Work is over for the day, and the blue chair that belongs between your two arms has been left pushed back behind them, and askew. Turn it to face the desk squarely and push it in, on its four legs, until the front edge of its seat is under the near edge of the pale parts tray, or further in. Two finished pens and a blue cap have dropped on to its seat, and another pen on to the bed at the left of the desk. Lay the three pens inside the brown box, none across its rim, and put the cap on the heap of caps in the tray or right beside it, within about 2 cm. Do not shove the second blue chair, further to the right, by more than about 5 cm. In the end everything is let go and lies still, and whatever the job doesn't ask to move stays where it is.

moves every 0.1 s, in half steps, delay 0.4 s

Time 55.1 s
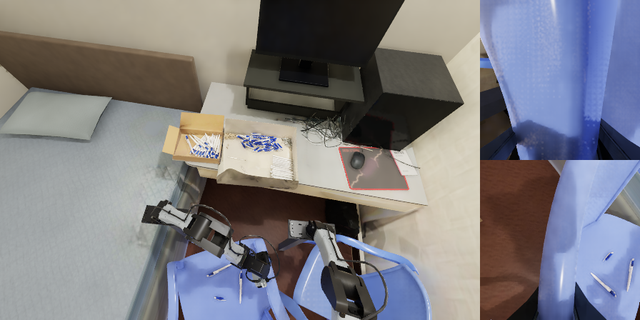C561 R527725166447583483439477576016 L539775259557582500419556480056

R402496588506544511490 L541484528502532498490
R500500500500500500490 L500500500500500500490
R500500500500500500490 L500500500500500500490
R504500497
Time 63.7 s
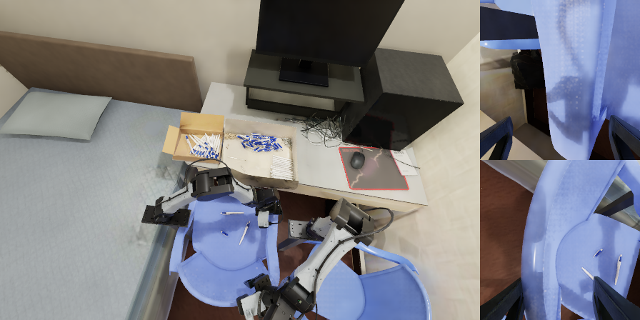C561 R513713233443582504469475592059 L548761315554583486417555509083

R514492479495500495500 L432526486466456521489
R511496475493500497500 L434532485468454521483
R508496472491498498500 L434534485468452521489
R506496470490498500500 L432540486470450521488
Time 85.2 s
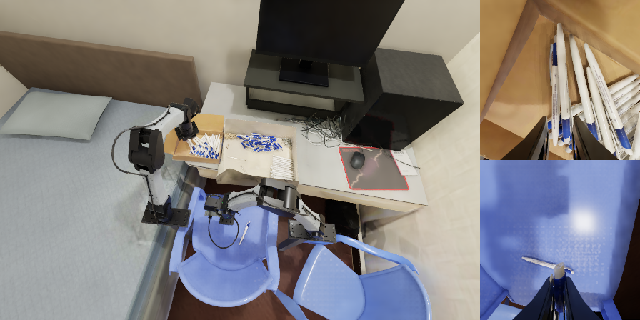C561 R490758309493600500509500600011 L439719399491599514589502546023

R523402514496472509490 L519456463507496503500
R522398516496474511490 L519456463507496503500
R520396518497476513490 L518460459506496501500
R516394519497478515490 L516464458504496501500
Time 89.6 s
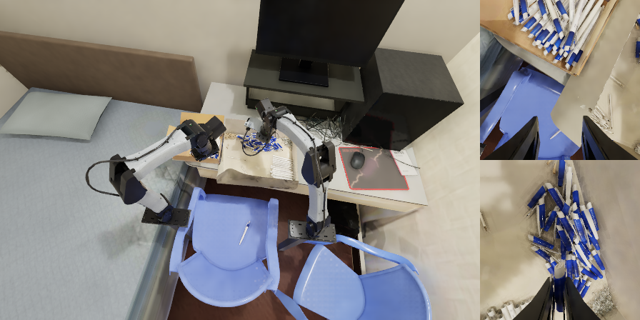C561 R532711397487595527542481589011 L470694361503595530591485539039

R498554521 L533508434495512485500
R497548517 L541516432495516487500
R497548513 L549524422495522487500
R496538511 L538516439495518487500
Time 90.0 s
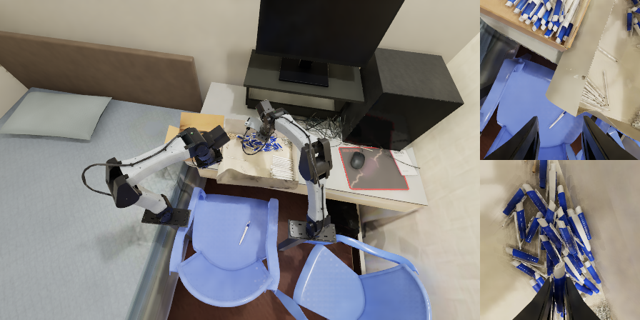C561 R532719402487595529544479587011 L477694350511595528593480531039

R498534509 L536524448498518490500
R498528509 L540532447501524496500
R499528506 L545544440502530500500
R499526504 L546556444507534505500
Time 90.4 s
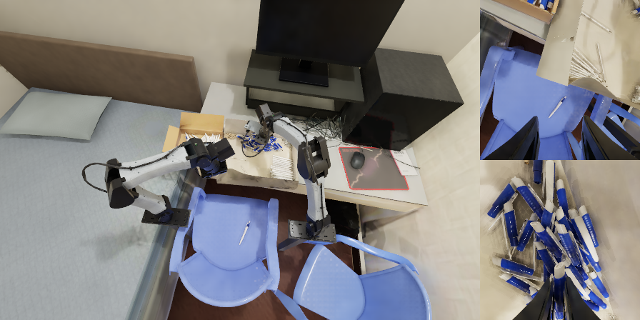C561 R532725403487595530544479587011 L483697341517595525595477522039

R500524502 L544566454512534510500
R500518502 L535562464512530510500
R500516502498500500515 L534562466517532511500
R500514502498500500515 L532564467519534510500
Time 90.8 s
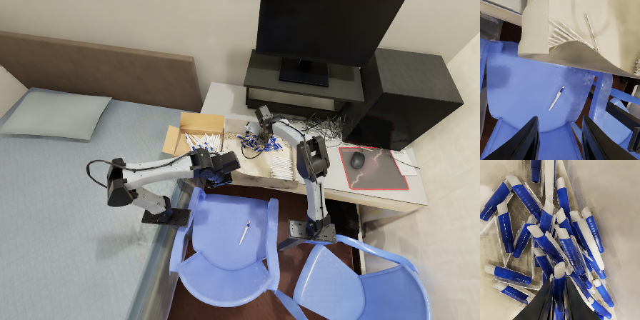C561 R532728404487594531544478587011 L490702332521595523597476508039

R500514502498500500513 L526560470519532510500
R500508500 L524564468519532512500
R500502500 L524566468520532510500
R502498500 L522568467521532512500
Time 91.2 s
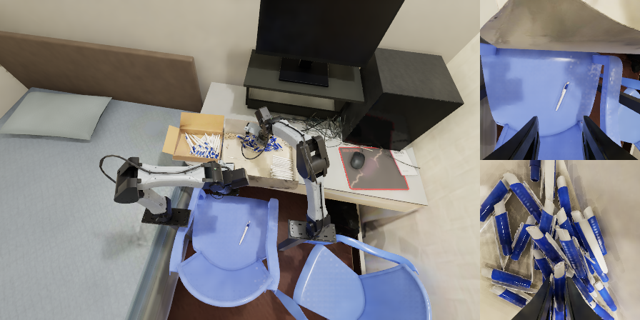C561 R532729404487594531544478587025 L496712325519595525598483492039

R504470497 L519574465519530510500
R505440493 L520576467518526509500
R506414491 L520578467518524507500
R508392490503500504515 L516574470515520505500
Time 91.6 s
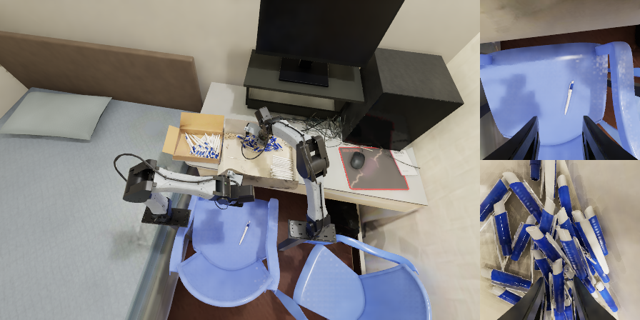C561 R532729404487594531544478587025 L500722319517594529596491475039

R513380483503500504515 L513568473513516503500
R514370479503500504508 L510564478511512502500
R512386479 L505550483508510500500
R512404477503500504511 L502560481508506500500
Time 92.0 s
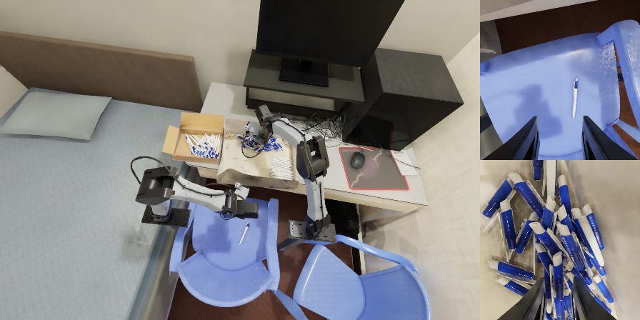C561 R532724403488595528544479587032 L504734313516593534593497463039

R513422473500500502511 L501568477506504499500
R511426475500500502506 L503580473506504499500
R507436484 L500586471
R506444491 L502584471501498496500
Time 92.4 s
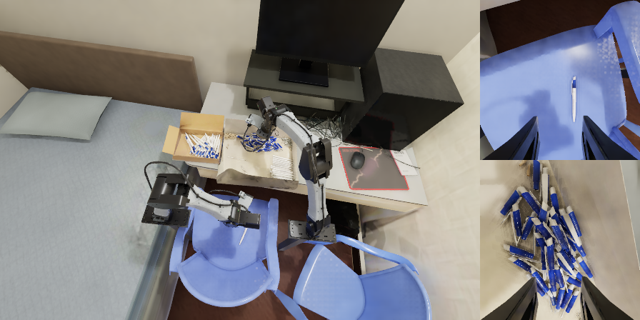C561 R533710402487595530544478587044 L507743309518592536591499458039

R504456491 L506584470500496492500
R503460495505498503500 L502560479500496492500
R502458498507498505500 L503560477500498492500
R502458498507500505500 L505562474498498490500
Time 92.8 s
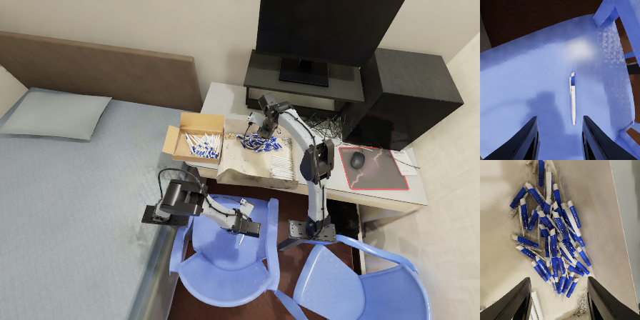C561 R535706400488595528544480587049 L508756305518591537590500456039

R502460500507500505500 L504580471498498492500
R502460500507500505500 L503584473498498492500
R500460500507500505500 L510574478498498490500
R500460500507500505500 L512560481498498490500
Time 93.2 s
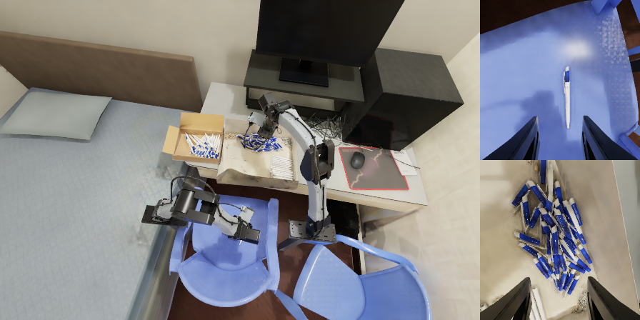C561 R535706399489596527544480588049 L510767301521591536590496457039

R502460500507500505500 L513548483498498490500
R500460500507498505500 L508530488499498494500
R500460500507498505500 L503526493
R500460500507500505500 L497524496
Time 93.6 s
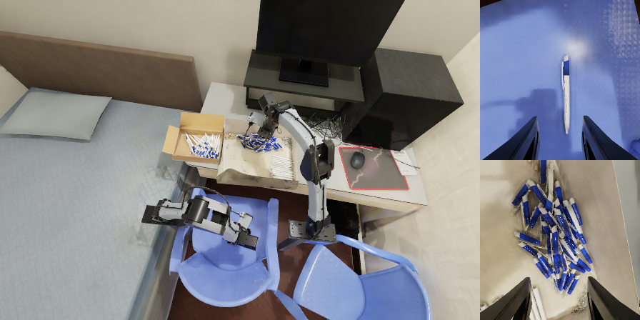C561 R535705399489596527544480588049 L510780297522591535591495458039

R500460500507500505500 L493526497
R500460500507500505500 L488526500
R500460500507500505500 L490524500
R500462500507498505500 L491518498
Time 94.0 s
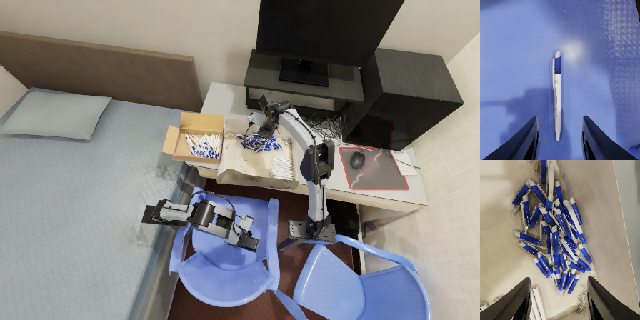C561 R535705399489596527544480588049 L512785296525591534591491459039

R500462500507498505500 L491518498
R500464500507500505500 L488520500
R500468500507500505500 L488518500
R500470500505500505500 L486514501
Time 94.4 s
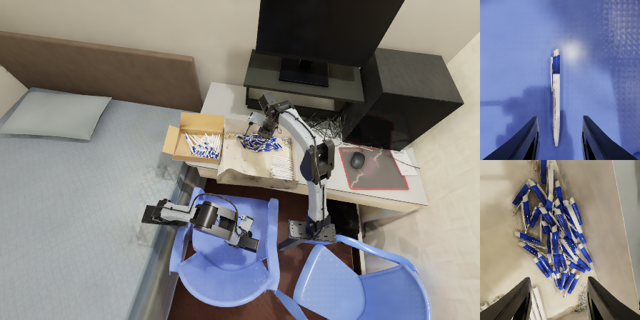C561 R535705399489596527544480588049 L513788296524591534591491459039

R500470500505498505500 L486508501
R500470500505498505500 L487506499
R500470500505500505500 L486506501
R498470500505498505500 L486506501
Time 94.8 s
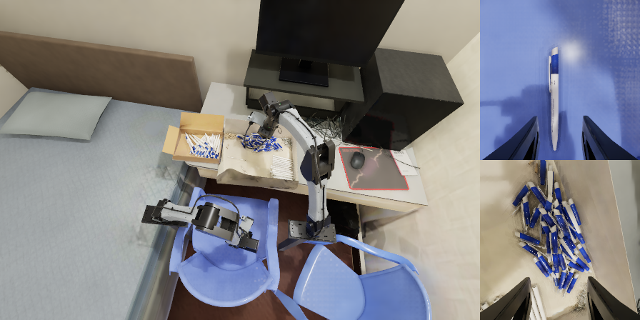C561 R535704399488595528544480587049 L513790296524591534591491459039

R498472498505498505500 L484506501
R498472498505498505500 L484506501
R498472498505498505500 L484506501
R498472498505498505500 L484506501
R498472498505498505500 L484506501
R498472498505498505500 L484506501
R498472498505498505500 L484506501
R498476498505498503500 L486504503
R500484500 L491502504
R500494500 L495500503
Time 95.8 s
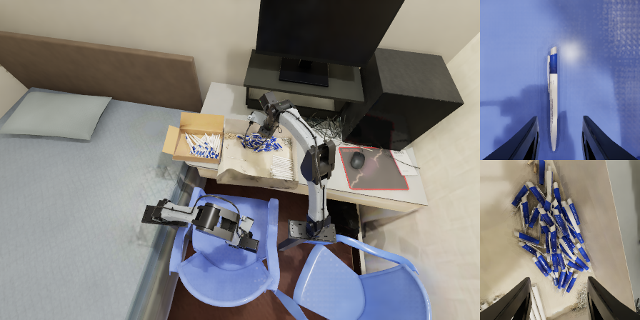C561 R535704399488595528544480587049 L513790295525591534591491459039

L495500503
L495500503
L495500503
L495500503
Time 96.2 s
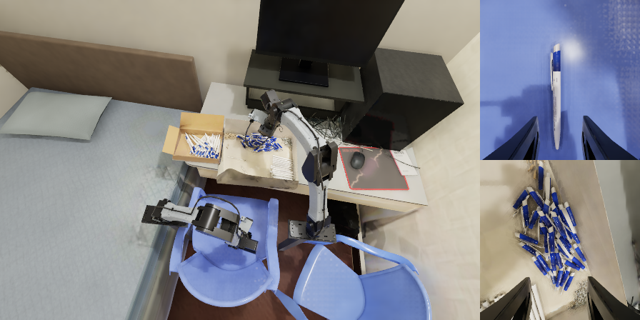C561 R535700399487594530544478587049 L512791295524591535591492459039

L495500503
L495500503
hold
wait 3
L502510500
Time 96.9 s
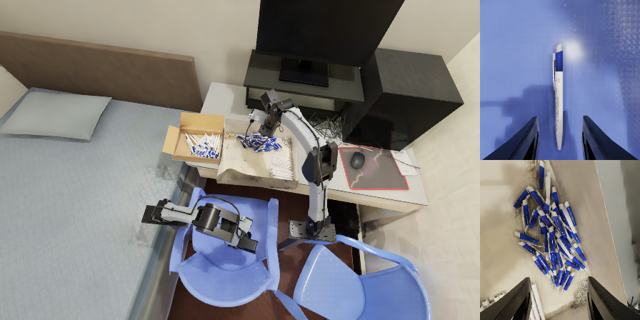C561 R535700399487594530544478587049 L511791296524591535591492459039

L504520501
L506540501
L512554500
L518552496
L522544496499500494500
L524532495498500492500
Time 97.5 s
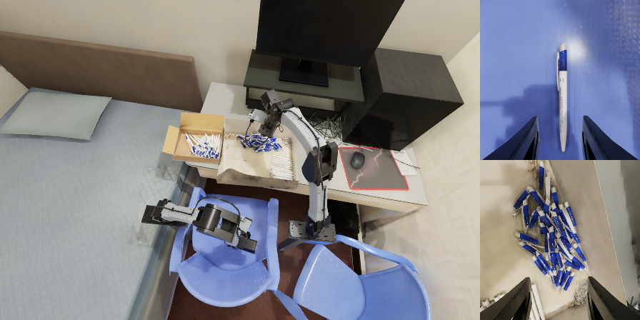C561 R535700399487594530544478587049 L510794296522591536591494459039

L524528495498500492500
L520522496498500492500
L518520496
L516516497
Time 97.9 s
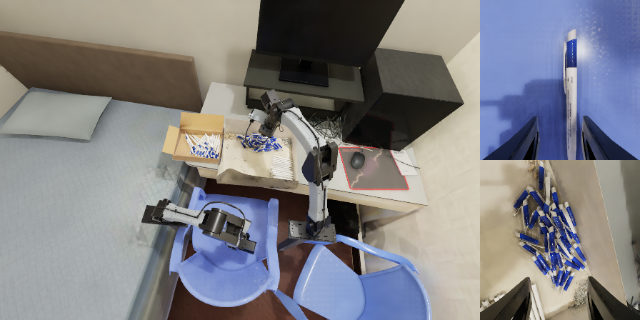C561 R535700399487594530544478587049 L510802296521591536591495459039

L518516496
L516516497
L511520496
L509520494496500499461
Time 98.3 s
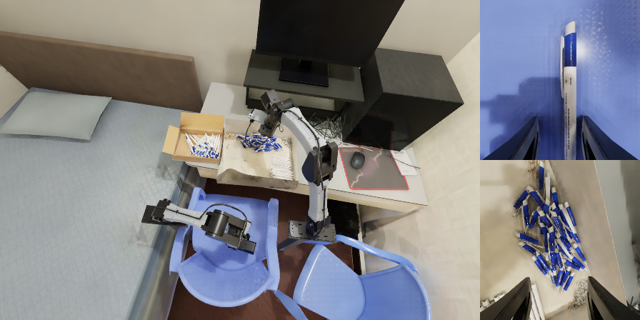C561 R535700399487594530544478587049 L510806296522590536591494459039

L509520492493502497461
L500500500500500500483
L500500500500500500492
L498500498500500500492
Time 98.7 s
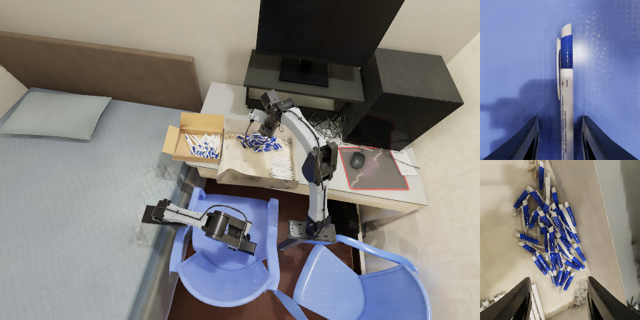C561 R535700399487594530544478587049 L510806297522589539591496458017

L500500500500500500492
L508508498496500499532
L513514495493502497532
L517518492491502498523
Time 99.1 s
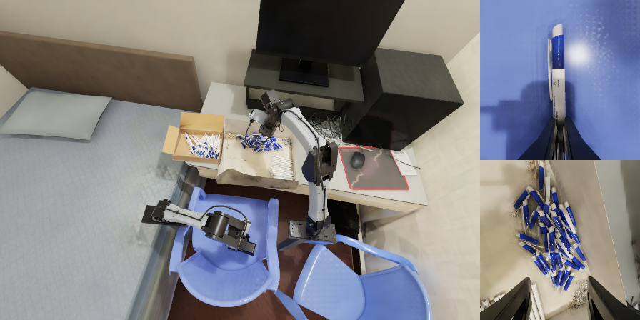C561 R535700399487594530544478587049 L510806297522589540591496458008

L514522491490504500500
L514524489487504499500
L512526489487504499500
L512526489487504499460
L512526489487502497460
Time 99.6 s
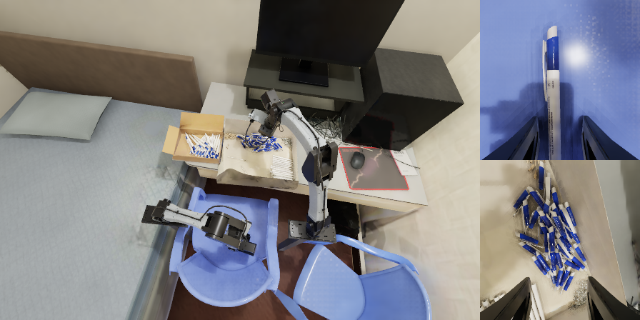C561 R535700399487594530544478587049 L511806297523589540590495458039

L518524486485502495483
L519520484481502496492
L517520482483502495492
L517520484483502495492
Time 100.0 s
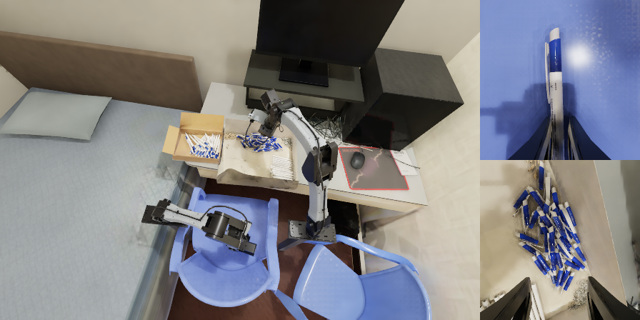C561 R535700399487594530544478587049 L510806298523588542590497457009

L517494484483502495492
L517468484483502495492
L516444487481504498492
L518420488482506502492
L527404494484508501492
L528400498484510503492
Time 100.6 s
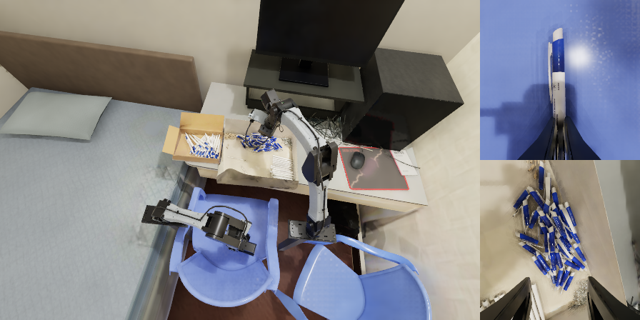C561 R535700399487594530544478587049 L510806297523589540590496457008

L521404504485512507492
L511408506484514511492
L511406504484518510492
L513402503482520510492
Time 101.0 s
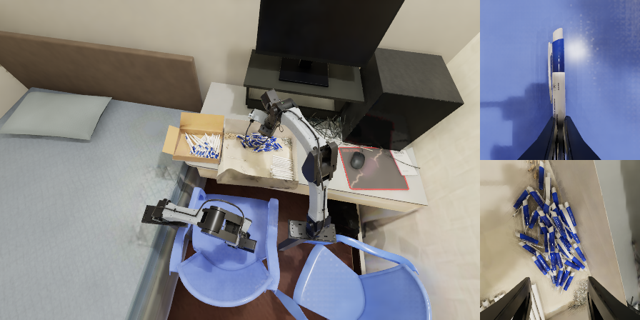C561 R535700399487594530544478587049 L511794297523591535590494456008

L521396502481522506492
L525392501480524504492
L527388501482526500492
L527384501481528498492
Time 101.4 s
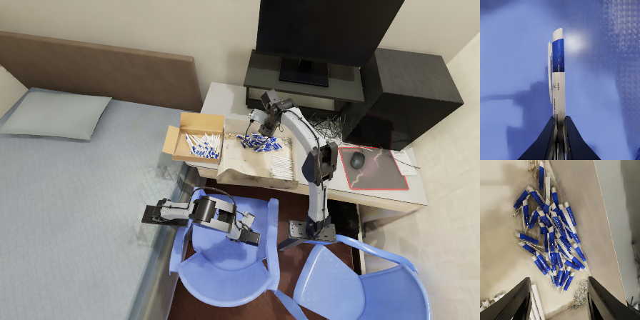C561 R535700399487594530544478587049 L512781299520594529588496452008

L525380503483530495492
L526376507482532493492
L529368510484534491492
L531362512483536487492
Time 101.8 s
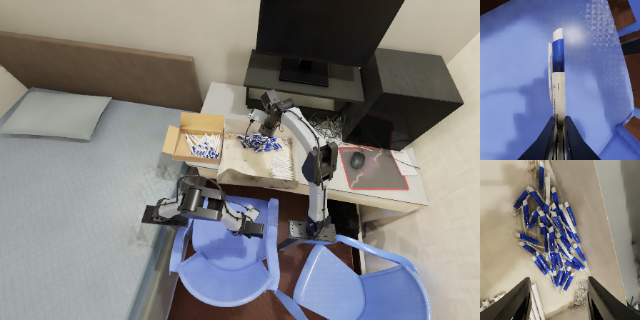C561 R535700399487594530544478587049 L516766301522595521583493445008

L528356515484538483492
L524352516486540480492
L517348521487540478492
L513346524489540476492
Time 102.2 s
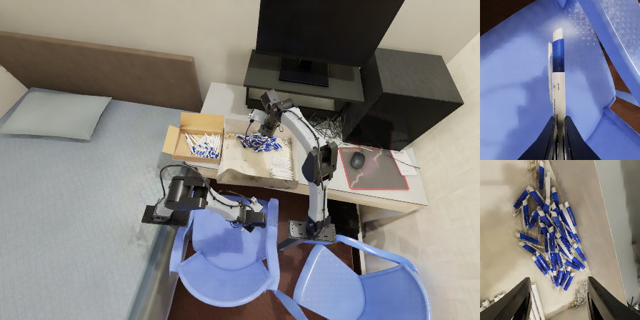C561 R535700399487594530544478587049 L518750304525596513576489436008

L503344534492534471492
L496342540494532469492
L484348550496522470492
L478352560498514470492
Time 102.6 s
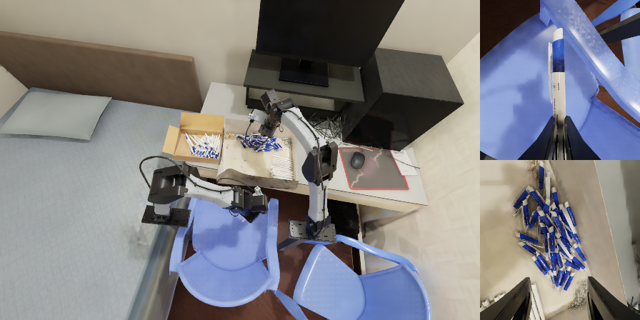C561 R535700399487594530544478587049 L519731310533594504565480426008

L466370570499500474492
L455384577499490478492
L452408573500482482492
L455424567501480485492
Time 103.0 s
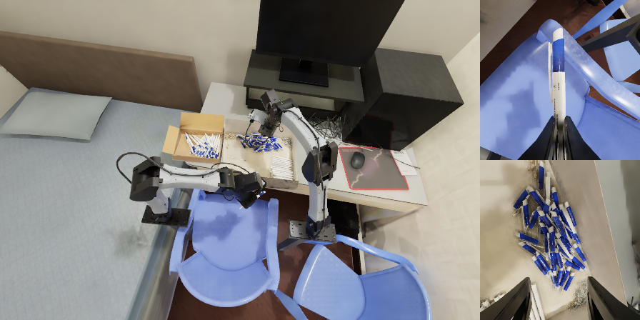C561 R535700399487594530544478587049 L516711320543590501558474423008

L463436557501480487492
L461444559502476489492
L460446563504472489492
L464446561504472489492
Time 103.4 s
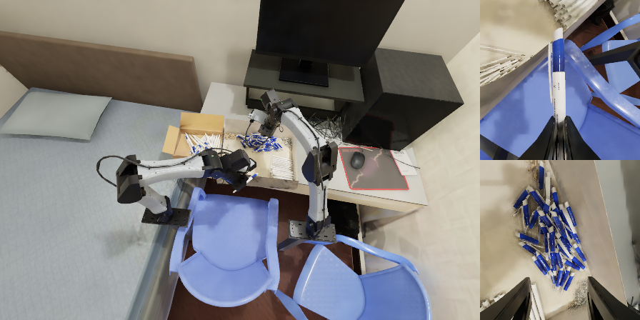C561 R535700399487594530544478587049 L506701334546589508566472431008

L460448563506468489492
L457452566506466491492
L460454561508468490492
L458458564509468492492
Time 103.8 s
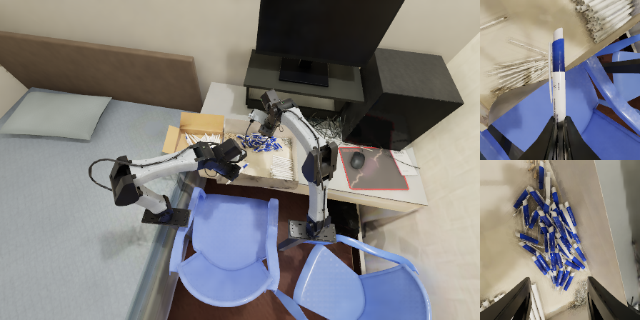C561 R535700399487594530544478587049 L498699343542590514576474441008

L455460567511466494492
L458460564511468494492
L455460567511468496492
L453462569511468496492
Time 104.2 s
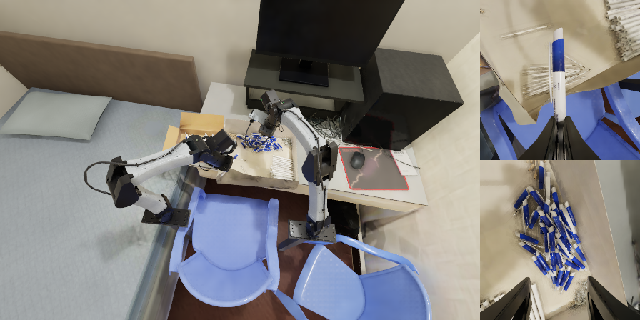C561 R535700399487594530544478587049 L490699352536591521586477455008

L453466571511468496492
L449474572512468500492
L452480573510468500492
L450484576511468502492
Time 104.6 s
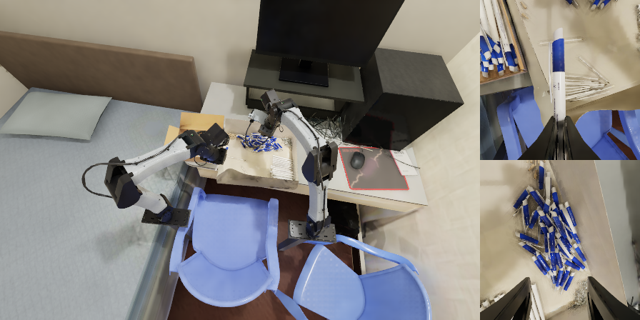C561 R535700399487594530544478587049 L481698361527592529594481471008

L448490576511468502492
L448494574511470504492
L447494578511470504492
L468486562512478500492
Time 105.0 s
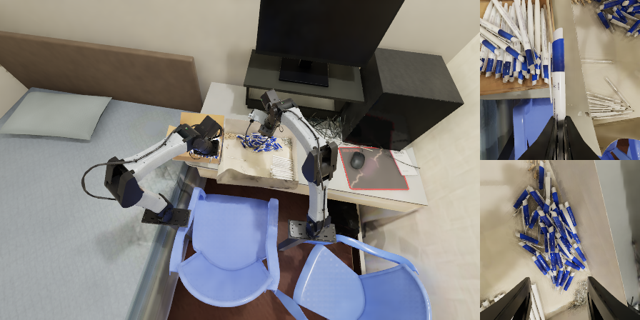C561 R535700399487594530544478587049 L471699371517592534598487487008

L468488564514478497492
L464492565514478497492
L450500576512472500492
L462498565512478500492
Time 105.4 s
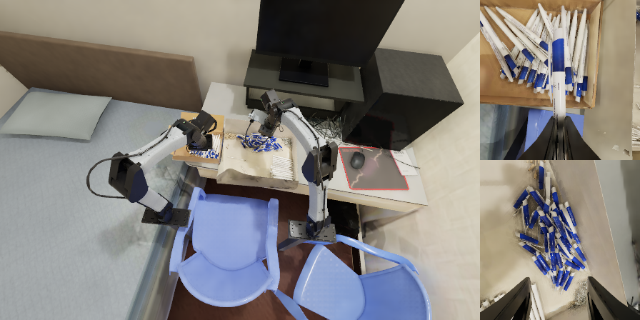C561 R535700399487594530544478587049 L461704379504594535600495503008

L466502562512476500492
L464506563514474499492
L455514567513470501492
L456530564513468501492
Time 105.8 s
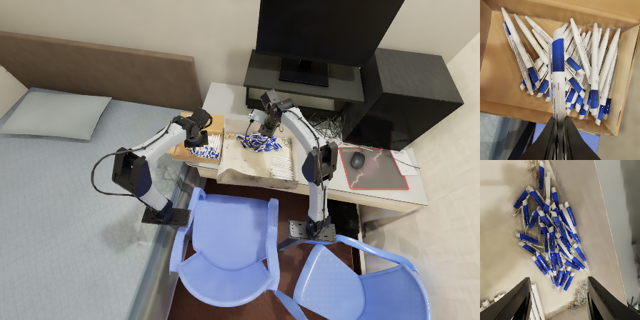C561 R535700399487594530544478587049 L453708386496594535599499515008

L463544557512466500492
L477532546514474497492
L486542533511478496492
L494546528513480495492
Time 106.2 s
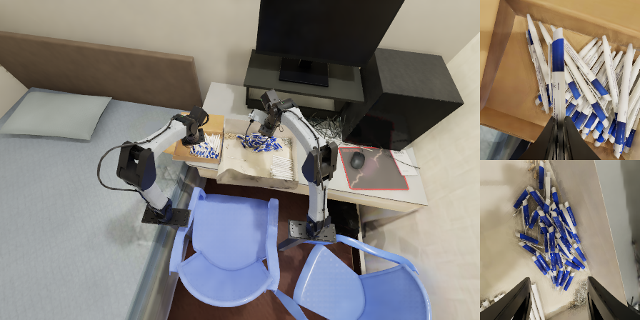C561 R535700399487594530544478587049 L446714392487593533596504528008

L499548525511484496492
L501546524511490496492
L503528526513494493492
L505516525513496493492
